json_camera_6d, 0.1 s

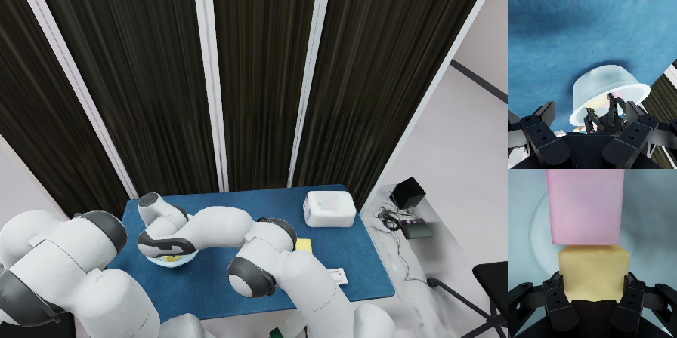R -359 338 1109, 0 72 70, 72 48 -49, 59. L -538 334 978, 63 22 75, -18 -89 41, 85. Camera 1106, 2 -69 -72
{"right": {"position": [-0.359, 0.338, 1.109], "rotation": [0.689, -0.503, 0.521, 0.725, 0.483, -0.492], "gripper": 0.059}, "left": {"position": [-0.538, 0.334, 0.978], "rotation": [-0.755, 0.396, 0.522, -0.182, -0.892, 0.414], "gripper": 0.085}}

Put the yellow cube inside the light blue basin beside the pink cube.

{"right": {"position": [-0.366, 0.337, 1.118], "rotation": [0.689, -0.510, 0.514, 0.725, 0.501, -0.474], "gripper": 0.026}, "left": {"position": [-0.538, 0.334, 0.978], "rotation": [-0.755, 0.396, 0.522, -0.182, -0.892, 0.414], "gripper": 0.085}}
